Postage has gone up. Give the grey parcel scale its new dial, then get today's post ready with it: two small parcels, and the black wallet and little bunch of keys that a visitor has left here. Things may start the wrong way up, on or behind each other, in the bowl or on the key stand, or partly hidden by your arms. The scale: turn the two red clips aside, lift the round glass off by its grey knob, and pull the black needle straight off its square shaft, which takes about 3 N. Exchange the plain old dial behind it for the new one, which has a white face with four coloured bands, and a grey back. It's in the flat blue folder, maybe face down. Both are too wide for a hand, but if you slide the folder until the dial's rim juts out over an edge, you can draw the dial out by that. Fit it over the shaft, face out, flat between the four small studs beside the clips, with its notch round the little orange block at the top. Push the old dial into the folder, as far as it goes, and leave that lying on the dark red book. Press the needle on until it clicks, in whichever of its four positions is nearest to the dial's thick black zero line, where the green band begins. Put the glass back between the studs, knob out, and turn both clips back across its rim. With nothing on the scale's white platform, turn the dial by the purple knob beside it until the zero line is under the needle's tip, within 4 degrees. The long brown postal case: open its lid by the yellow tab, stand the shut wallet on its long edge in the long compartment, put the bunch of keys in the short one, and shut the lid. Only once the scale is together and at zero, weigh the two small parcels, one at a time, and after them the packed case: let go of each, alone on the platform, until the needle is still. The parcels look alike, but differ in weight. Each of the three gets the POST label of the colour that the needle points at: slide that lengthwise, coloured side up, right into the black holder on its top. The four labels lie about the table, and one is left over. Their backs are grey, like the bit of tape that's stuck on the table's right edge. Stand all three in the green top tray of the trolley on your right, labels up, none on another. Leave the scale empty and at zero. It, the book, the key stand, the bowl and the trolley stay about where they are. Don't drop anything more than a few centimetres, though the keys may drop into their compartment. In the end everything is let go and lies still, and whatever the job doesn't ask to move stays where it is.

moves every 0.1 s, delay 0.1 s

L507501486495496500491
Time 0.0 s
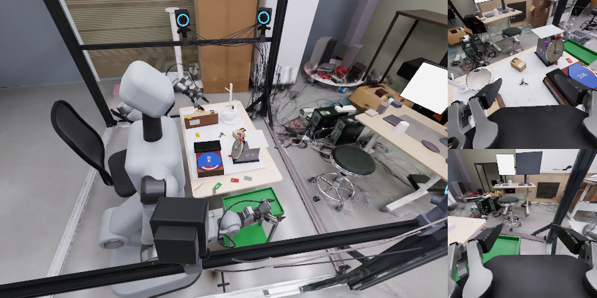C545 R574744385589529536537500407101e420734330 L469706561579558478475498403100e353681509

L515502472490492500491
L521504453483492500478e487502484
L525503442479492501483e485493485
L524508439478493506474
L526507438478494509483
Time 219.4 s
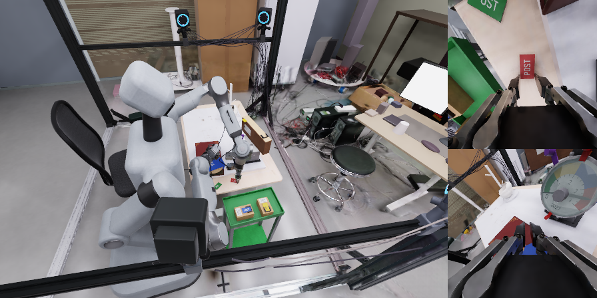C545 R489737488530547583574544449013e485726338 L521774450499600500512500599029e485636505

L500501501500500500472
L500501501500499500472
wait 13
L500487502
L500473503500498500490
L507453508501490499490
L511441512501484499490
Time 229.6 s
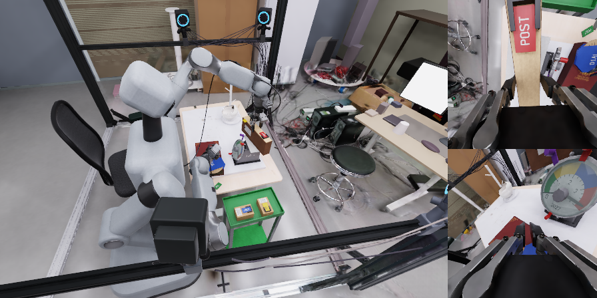C545 R489737488530547583574544449013e485726338 L548710502501600499410500457046e465598502

L501462496500503500490
L502456492500506499490
L502457474500517498490
L501460458500526498490
L497470442500532499490
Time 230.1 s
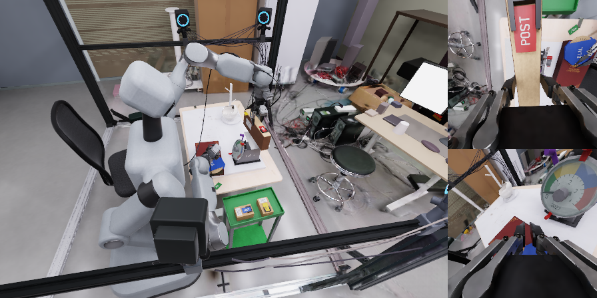C545 R489737488530547583574544449013e485726338 L547694496500600499404500473046e461592498

L496479440500534499490
L494493438500535500490
L494502438500535500490
L494513439500533500490
L494520441500532500490
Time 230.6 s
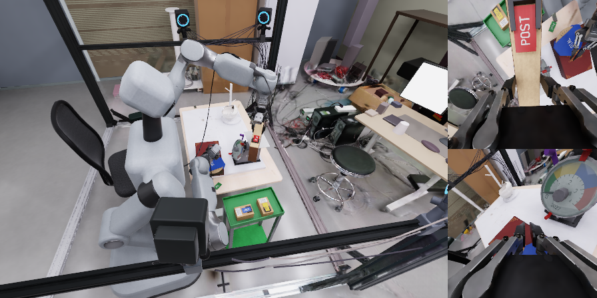C545 R489737488530547583574544449013e485726338 L544689467500600499405500532046e462587490

L493530446500531500490e520512495
L493535448499529501490e523518498
L492541450498526502490
L493544454499525501490
L492547460500523501490e529528496
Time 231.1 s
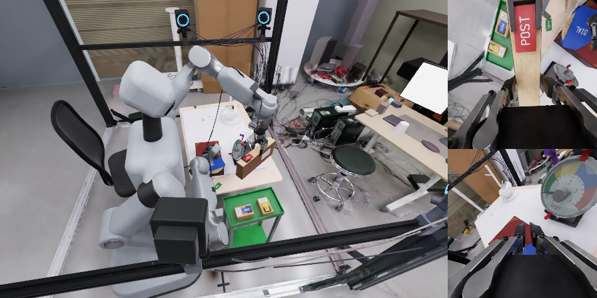C545 R489737488530547583574544449013e485726338 L542705443500600499433500574046e472593486

L492549462500521501490e531536501
L491552462498518501490
L491553465498518501490
L491550473499516502490e527541497
L492546478500513502490e525546503
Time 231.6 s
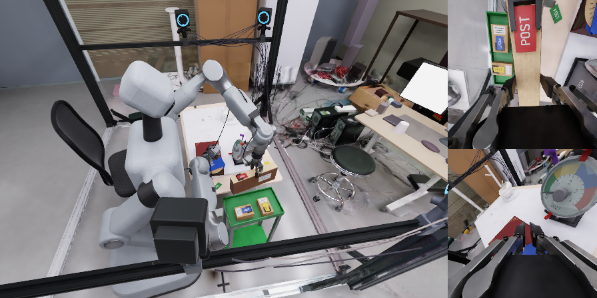C545 R489737488530547583574544449013e485726338 L539730427500600500463500593046e485608482

L495534481499508501490
L497524484498506501490
L500511491499503500490e506518503
L501503496e503512506
L501499496
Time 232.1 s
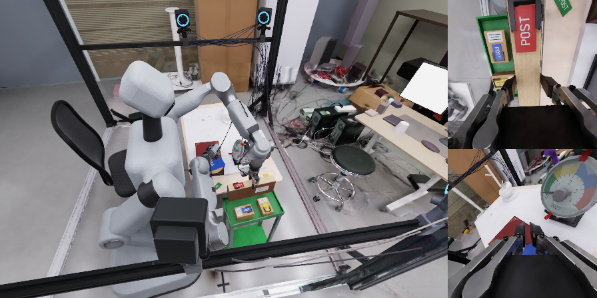C545 R489737488530547583574544449013e485726338 L537744422498600500475499597046e493621483

L501498497
L501499499
L501499499
L501499498
L501499498
L501499498
L501499498
L501499498
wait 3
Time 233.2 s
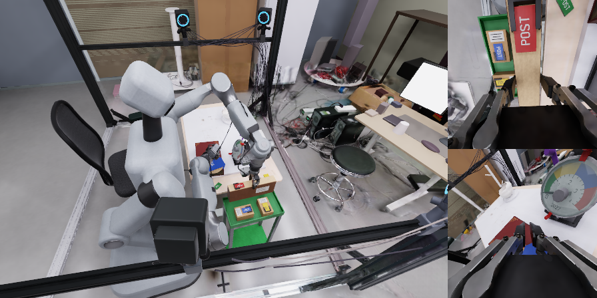C545 R489737488530547583574544449013e485726338 L537743421499600500474500597046e493623484

hold
L500510500
L501520500
L500526501e506529509
L500527502500500500490e505534512
L499524499
L500522499
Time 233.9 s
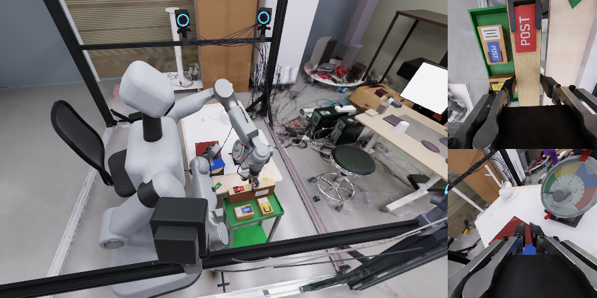C545 R489737488530547583574544449013e485726338 L538753421499600500475500597046e495633485

L501515501e501522507
L500511502e500522510
L500505498498500500514
L501501499499500500514
L500500500499500500513
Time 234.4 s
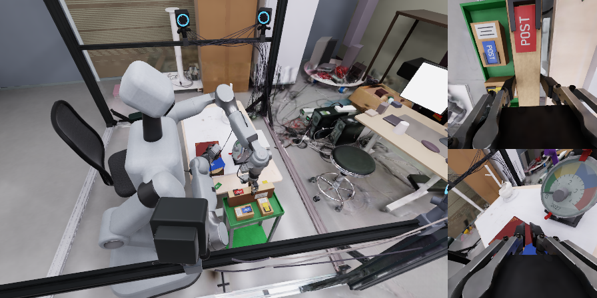C545 R489737488530547583574544449013e485726338 L538759421499600499475500597046e496640487

L499501501500500500505
L499502501
L499502501
L499502501
L499502501
L499502501
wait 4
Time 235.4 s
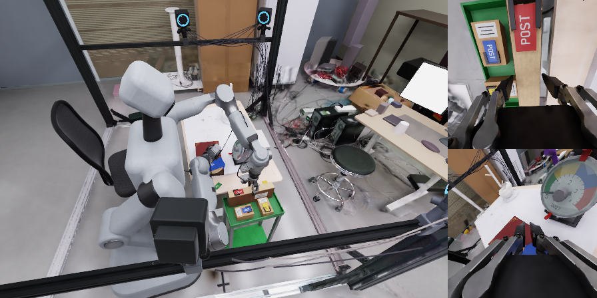C545 R489737488530547583574544449013e485726338 L538759421499600499475501597059e496640488

hold
L500488500
L500475500
L499468499500500500486
L495469498500500500486e494493511
L489482496500501499467e495501512
L486493493499501499474
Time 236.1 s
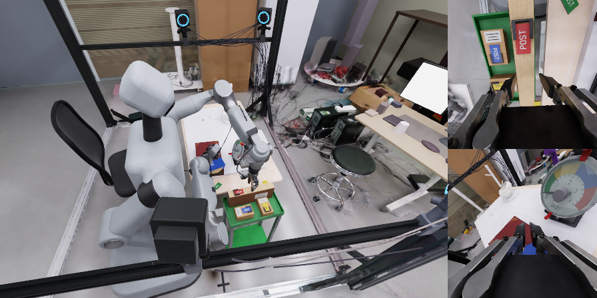C545 R489737488530547583574544449013e485726338 L536748421499600500475500597044e494636490

L483503494499501501476
L487507496499500500489
L493505498499500500494
L496502500
hold
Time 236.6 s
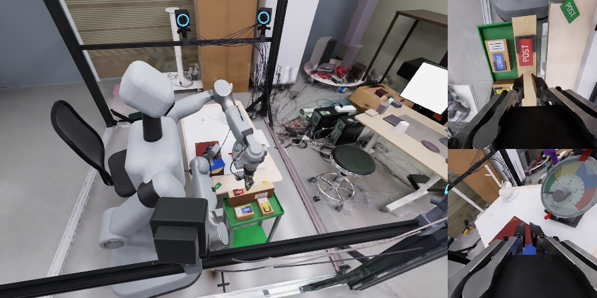C545 R489737488530547583574544449013e485726338 L531749419499600498476502597016e493638492

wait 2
L498503499
L496507498
L493509498
L492508498
L492504497e500510502
L493502498e500509503
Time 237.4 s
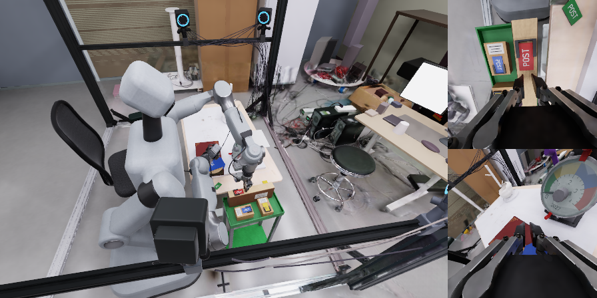C545 R489737488530547583574544449013e485726338 L529752418499600498475502597016e493639493

L492501497
L492501497
L497494499
L502487501
L505488501
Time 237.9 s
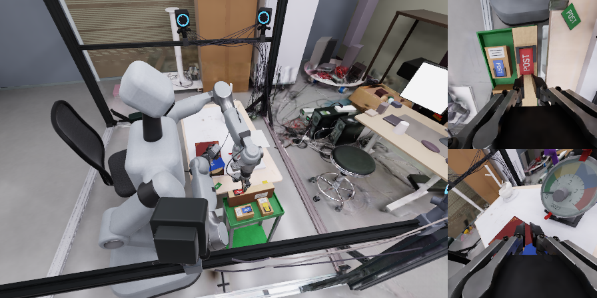C545 R489737488530547583574544449013e485726338 L526751418498600498476501597016e493641494

L505494500
L502498500
L501498500
hold
hold
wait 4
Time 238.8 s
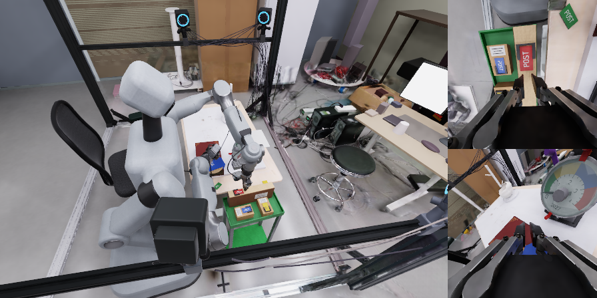C545 R489737488530547583574544449013e485726338 L528749418499600498476502597016e493639494

hold
R499499499500500500523 L502487501500501500506
R499498498500500500523 L504475502500501500506
R498498496500500500538 L515470503500500499526
R498499496500500500526 L522473506500500500523
R498499496500500500537 L527474508500500499538
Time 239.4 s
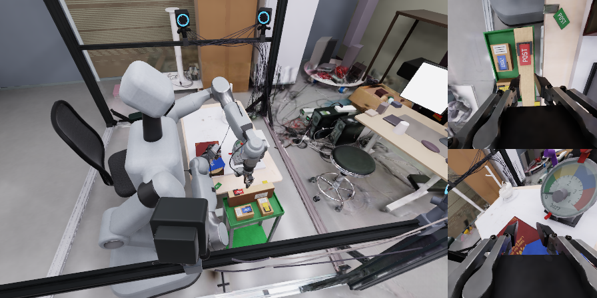C545 R489736487530547583574544449047e485726338 L530740419498600498477501597033e492635494

R498498496500500500525 L527474507500499499526e498481493
R498498496500500500537 L526475506500499499539e499479491
R498498497500500500526 L528476509501500499527
R498499498500500500517 L522481508501500499529
R499500499500499500505 L518485505500499499516
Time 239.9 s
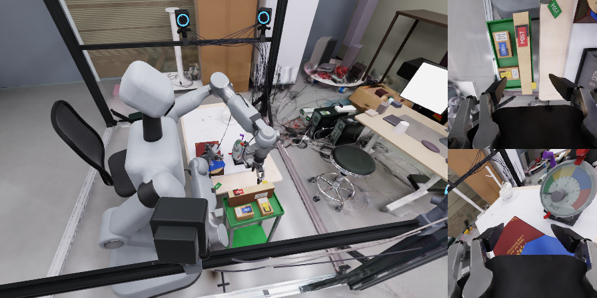C545 R488735486530547583574544449095e485726336 L541729422498600498477501597084e491628492

L509492502500500500509
L504497501e499492496
Le499493496
hold
hold
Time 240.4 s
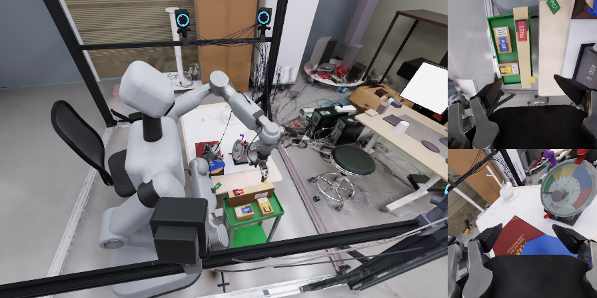C545 R488736486529547583574544449100e485725336 L545725423499600499477501597099e491625490

hold
hold
hold
hold
hold
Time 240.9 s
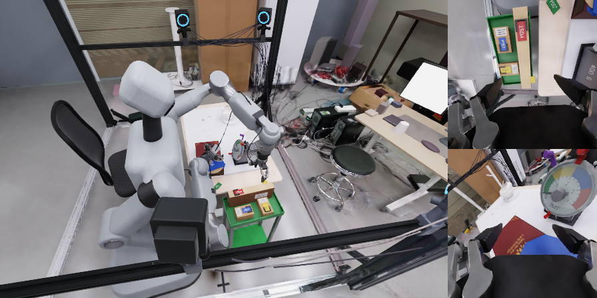C545 R488736486529547583574544449100e485725336 L545725423498600499477501597099e491625490

hold
hold
hold
hold
hold
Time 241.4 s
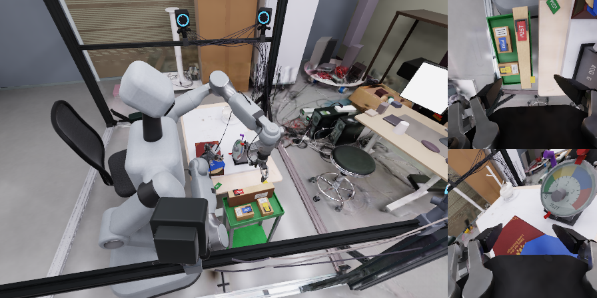C545 R488736486529547583574544449100e485725336 L545725423498600499477501597099e491625490

hold
hold
hold
hold
hold
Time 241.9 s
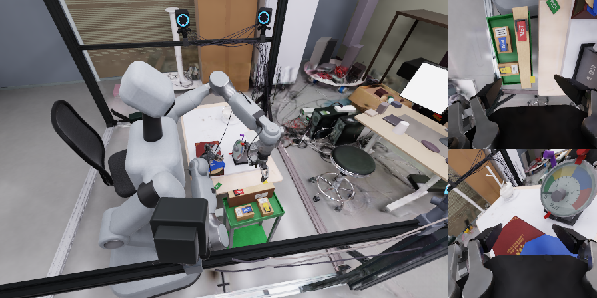C545 R488736486529547583574544449100e485725336 L545725423498600499477501597099e491625490

done
